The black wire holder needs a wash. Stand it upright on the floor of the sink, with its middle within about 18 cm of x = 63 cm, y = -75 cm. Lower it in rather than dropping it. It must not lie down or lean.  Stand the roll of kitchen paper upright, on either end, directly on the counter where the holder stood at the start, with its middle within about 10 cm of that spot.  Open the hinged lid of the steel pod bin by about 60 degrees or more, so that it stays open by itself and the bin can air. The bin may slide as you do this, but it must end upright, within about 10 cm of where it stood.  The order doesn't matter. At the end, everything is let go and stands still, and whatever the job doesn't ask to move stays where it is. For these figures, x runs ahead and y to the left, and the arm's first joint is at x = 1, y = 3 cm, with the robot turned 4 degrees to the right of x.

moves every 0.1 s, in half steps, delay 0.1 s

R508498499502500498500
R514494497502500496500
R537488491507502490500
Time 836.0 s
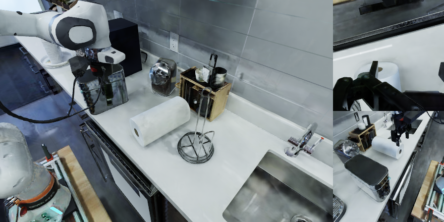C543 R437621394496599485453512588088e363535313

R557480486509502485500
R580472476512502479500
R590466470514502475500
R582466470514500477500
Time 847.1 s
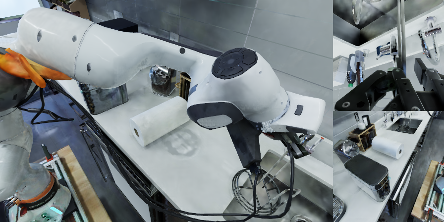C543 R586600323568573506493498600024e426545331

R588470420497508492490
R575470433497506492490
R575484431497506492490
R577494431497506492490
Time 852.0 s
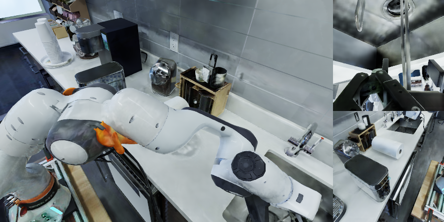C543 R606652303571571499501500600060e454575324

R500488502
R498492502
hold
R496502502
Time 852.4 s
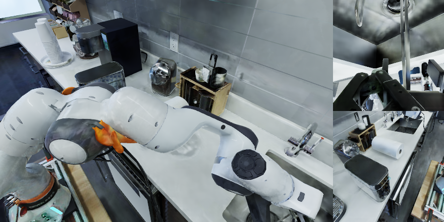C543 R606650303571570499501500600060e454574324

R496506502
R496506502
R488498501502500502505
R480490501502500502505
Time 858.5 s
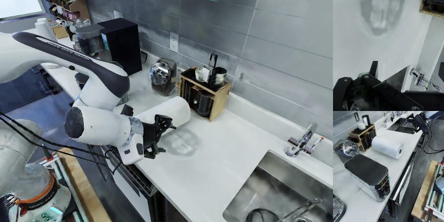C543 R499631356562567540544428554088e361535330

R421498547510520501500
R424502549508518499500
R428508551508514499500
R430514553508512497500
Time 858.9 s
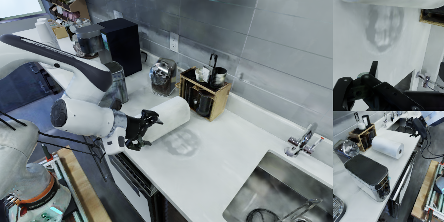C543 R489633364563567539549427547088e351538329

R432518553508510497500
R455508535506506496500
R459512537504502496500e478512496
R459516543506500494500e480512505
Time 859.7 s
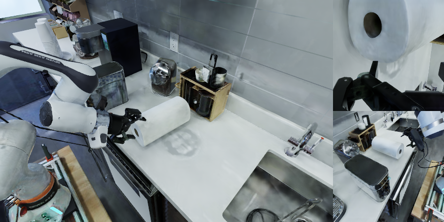C543 R472642377563565543552424539088e343542328

R475510536502496494500
R477510537502494494500
R484506533502494494500e493504510
R488504527502494494500e498502506
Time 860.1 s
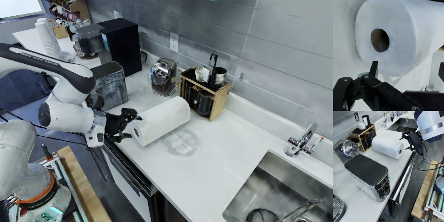C543 R467645381562564545552424538088e341543329

R494500522502496494500
R492502524502496494500
R490504525502496496500
R488506527502494496500e506498504
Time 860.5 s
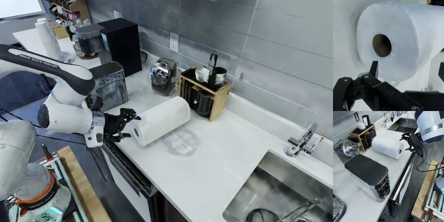C543 R466646382562563546551423537088e341543329

R490506527502494496500e506496504
R492504526502496496500
R494502522
R497502520
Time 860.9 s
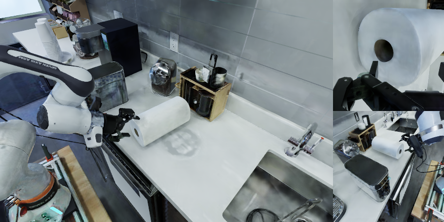C543 R465646383562562547550422537088e340543329

R497502520
R497502520
R497502520
R499500516
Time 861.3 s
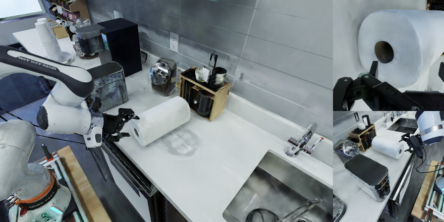C543 R464647384562562548550422537088e340543329

R503498512
R505496508
R506498504
R506500498
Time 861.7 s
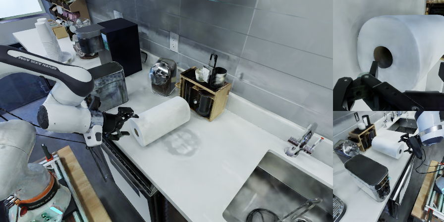C543 R464647386562561549549421537088e341543330

R506500496
R504500496
hold
hold
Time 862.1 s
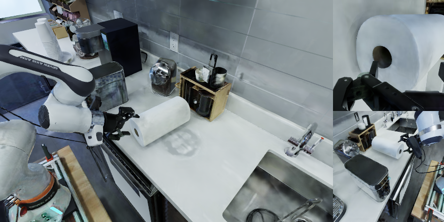C543 R464647386562562548549421537088e341543331

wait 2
R506502502
R511504509
R521508517
R528512526
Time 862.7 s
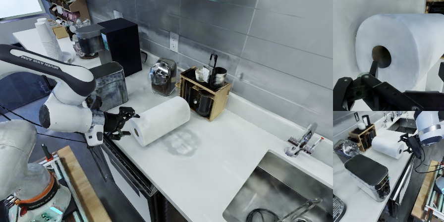C543 R465647387563561548549421537088e342543332

R534516528
R536518529
R529514522
R523512520
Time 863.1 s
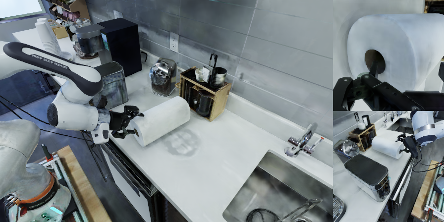C543 R469648390563561548548421537088e346541339

R519510519
R515510519
R515508517
R511506513
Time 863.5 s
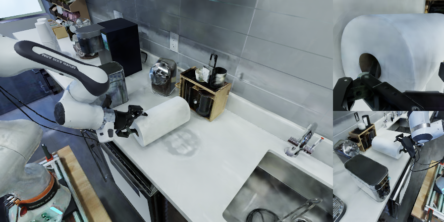C543 R472650392563562548549421537088e351540342

R511506511
R511506513
R509506511
R507504511
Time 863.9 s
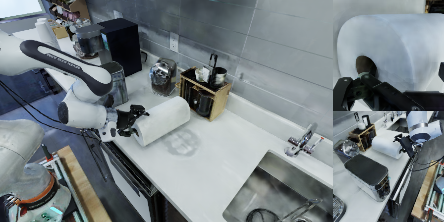C543 R474651393563562547549421537088e354539344

R505502508
R504500506500498500460
R502498504500498500460
R500498504500498500460e494504506
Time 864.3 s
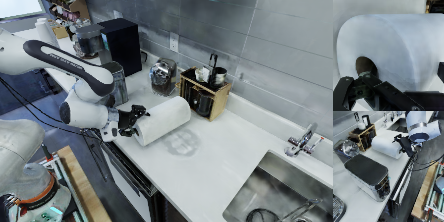C543 R475651394563562547549422538081e355539345

R500500502500498500460e494504506
R496504498500500500460
R496504496500500500460
R494504496500500500460
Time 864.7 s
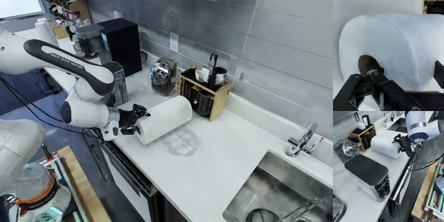C543 R476650395563561548549421537070e355539346

R494504496
R494504496
R494504496
R494504496
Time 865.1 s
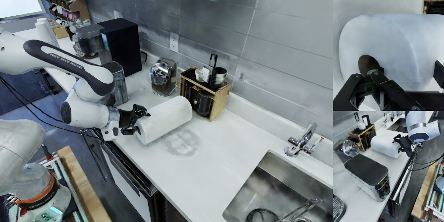C543 R475650395563561548548421537070e354540346

R494504496
R496504496
R496502498
R498502498
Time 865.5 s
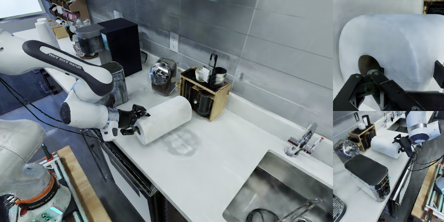C543 R475650395563561548548421537070e354540346

R498504498
R498502498
R498502498
R498502498
R500494494
R503484490498498502490
R509458483498496502490
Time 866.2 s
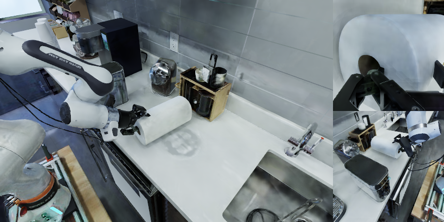C543 R475650395563561548548421537070e353540346

R516436475498494502490
R522414469498492502490
R526402468500492502460
R528394466500492502460
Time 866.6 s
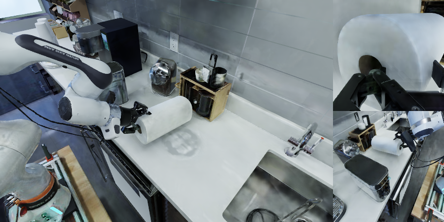C543 R478641390558564550548423543063e353538336

R529388464498492504460
R529382460496492506460
R529376456494492506460
R527368452493490510460
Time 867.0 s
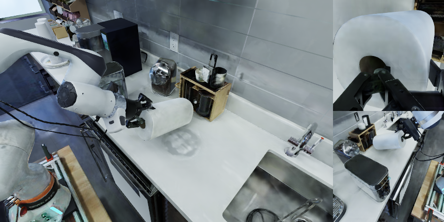C543 R483627386552569550549428549053e350538326

R530364446493490510460
R534360442495490510460
R538362447495490508460
R537382460498492506460
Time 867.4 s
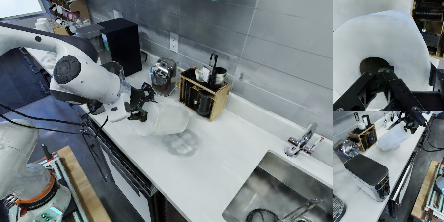C543 R485614379545575548551434556044e343542327

R534402472500492502460
R529426488502494500460e516492499
R524442496504496498460
R522452500506498496460
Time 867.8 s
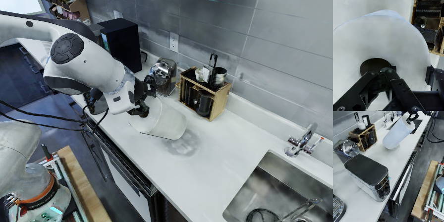C543 R487606374541579546551438560041e343542330

R520454503508498497490
R518454503508498495490
R518452503508496495490
R516458503506496494490
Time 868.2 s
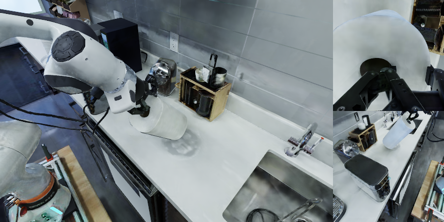C543 R488603374541578546552438559041e344541329

R510472505504496496490
R506488504
hold
R500504502
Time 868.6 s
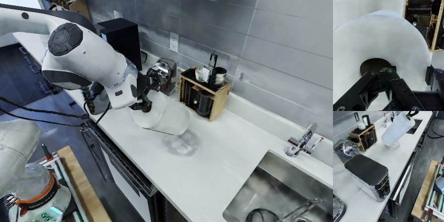C543 R490600375542577548550436558041e344541329

hold
hold
hold
hold
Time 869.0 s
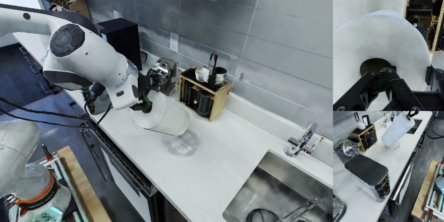C543 R490600375541577548550436559041e345541329

hold
R504498500500502502490
R510500501498502504490
R528500502489502509490
R546502501483504517490
R572504499474506524490
R594506501466510532490
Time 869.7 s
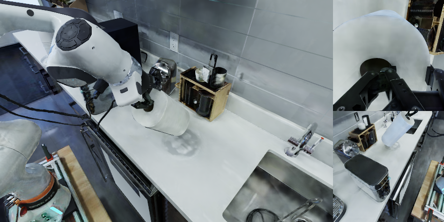C543 R492599375539580546551440562041e349539330

R610508504463512536490
R620508506461512537490
R598508507472510528490
R598504505474510528490
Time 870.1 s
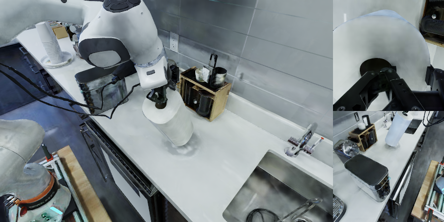C543 R504600376527592530560460569041e368534334

R598502503470510530490
R578498501474510524490
R586500508474510524490
R590504506472512526490
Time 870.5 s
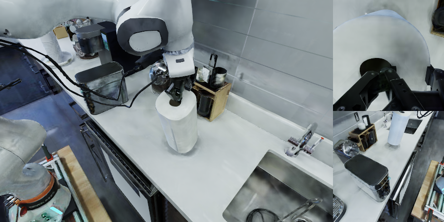C543 R515601376515597517565477572041e389533333

R586516504472512524490
R586526508476510522490
R564522508485510515490
R546528507491508509490
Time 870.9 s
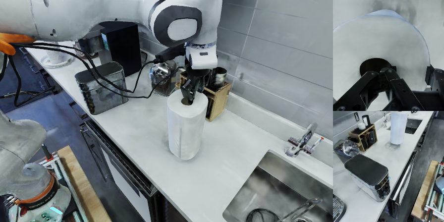C543 R526605376502600503568496573041e410537330

R530528506492508505490
R516522503492508501490
R508520503492506499490
R504518502492506499490
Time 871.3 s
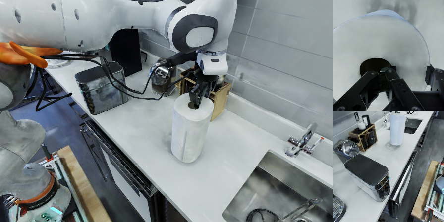C543 R529609377499600503569498572041e418540330

R504516500492506497490
R504518498494506498490
R504520498494506496490
R504522498494506496490
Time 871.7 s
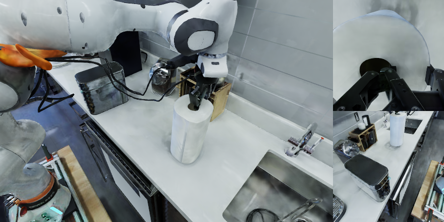C543 R529612377498600503569500572041e420541330

R504520498494506496490
R504518498494506494490
R504516498494506494490
R504516498494506494490
R504516498494506494490
R504514498494506494490
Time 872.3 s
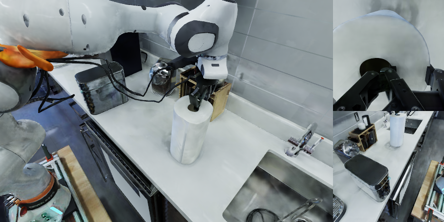C543 R529613377498600503569500572041e420541330

R502514496494504496490
R500512496494502496490
R502512494
R503510492
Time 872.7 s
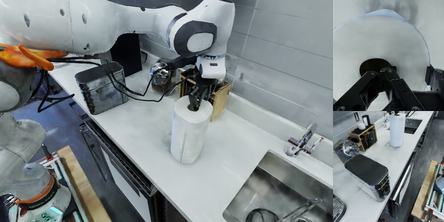C543 R529613378499600501571500571041e420541330

R503510492
R503510490
R503510490
R503508490498500500539
R503506490498500500539
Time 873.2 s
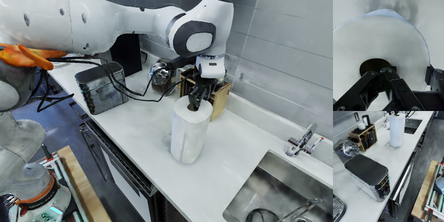C543 R529613378500600501571500571041e419541330

R503498490498500500539
R503486492498500500532
R503460492498500500524
R503438492498500500515
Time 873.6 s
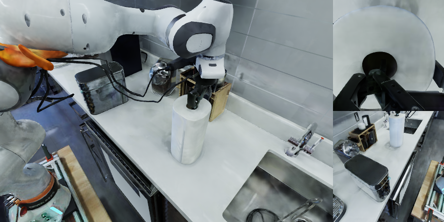C543 R530613378500600500571500571075e419541330

R499408492498500500510
R494388494
R492392495498500504506
R492404497
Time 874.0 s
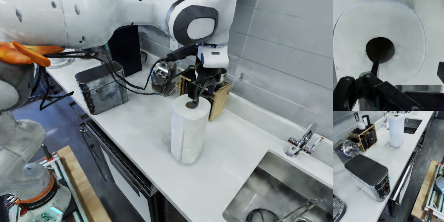C543 R530601377502600500571498570085e419541330

R492438497
R496468498
R498488498
R498496498
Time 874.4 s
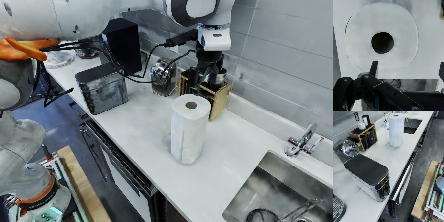C543 R530594377502600500571498570088e419541331

R498496498
R496494498
R498494500
R498494500
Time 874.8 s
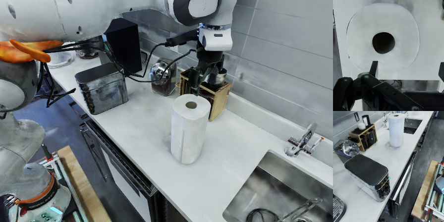C543 R530594377500600500571500571088e420542331

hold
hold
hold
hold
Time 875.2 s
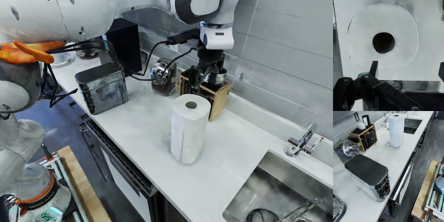C543 R530593377499600500571501571088e421542331

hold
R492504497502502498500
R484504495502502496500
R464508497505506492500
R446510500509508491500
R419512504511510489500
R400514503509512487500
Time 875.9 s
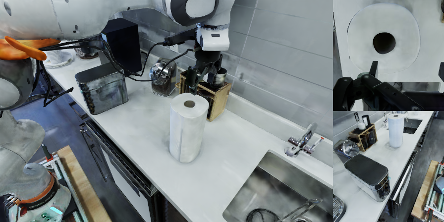C543 R526594379501600503572497569088e415539331

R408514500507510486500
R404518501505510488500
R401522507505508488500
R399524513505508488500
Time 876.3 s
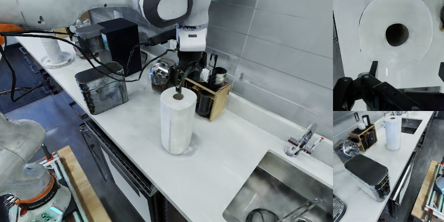C543 R513594382504600505574493567088e400534333

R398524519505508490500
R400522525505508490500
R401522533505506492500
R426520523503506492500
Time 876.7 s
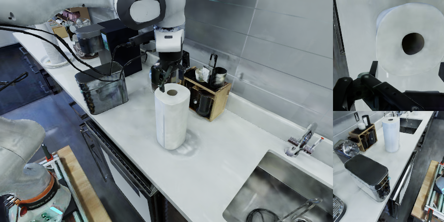C543 R499596387506600506575492565088e386533335

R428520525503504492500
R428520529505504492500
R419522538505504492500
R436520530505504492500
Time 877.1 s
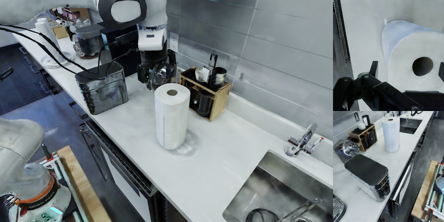C543 R490597391506600506575491565088e377533336

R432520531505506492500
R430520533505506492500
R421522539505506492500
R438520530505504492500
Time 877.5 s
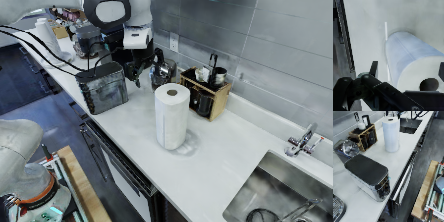C543 R479598396507600507576491565088e368534336

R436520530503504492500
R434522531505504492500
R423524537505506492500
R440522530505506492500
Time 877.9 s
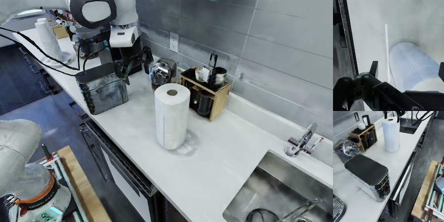C543 R469599401507599507576490564088e360536336

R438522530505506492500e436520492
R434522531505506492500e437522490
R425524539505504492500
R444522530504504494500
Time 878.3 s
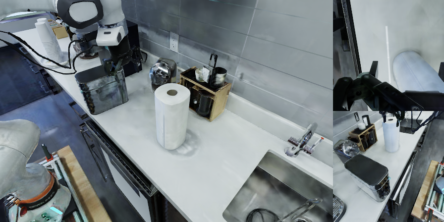C543 R458600407508599507576489564088e353538334

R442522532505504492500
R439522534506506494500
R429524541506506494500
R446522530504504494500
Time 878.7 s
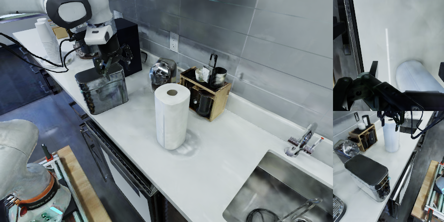C543 R448601412509599508576488563088e348540332

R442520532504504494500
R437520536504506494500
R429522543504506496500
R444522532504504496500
